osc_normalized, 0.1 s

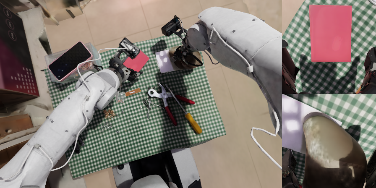R 522 -303 39, 9 3 -100, 37 -93 0, 116. L 534 -65 64, 39 -48 -78, -82 -57 -6, 110. Camera 374 -71 683, 3 0 -100, -29 -96 -1

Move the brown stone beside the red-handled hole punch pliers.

[0.000, 0.000, 0.000, 0.000, 0.000, 0.000, -0.94, -0.003, 0.001, -0.005, 0.000, 0.000, 0.000, -0.84]
